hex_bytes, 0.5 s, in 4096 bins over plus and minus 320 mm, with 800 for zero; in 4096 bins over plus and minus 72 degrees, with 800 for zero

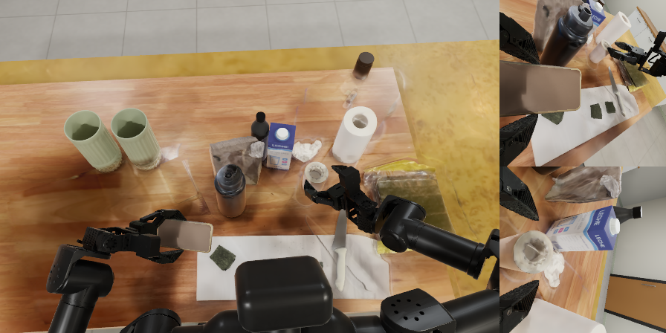R 213 1114 511, -42 49 76, 87 -1 49, 95. L -176 1050 285, 67 70 24, -9 39 -91, 80. Camera 1235, 0 90 43, 100 0 0

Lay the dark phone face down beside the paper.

7F28157FB7F27F38150048008008008008008004C1
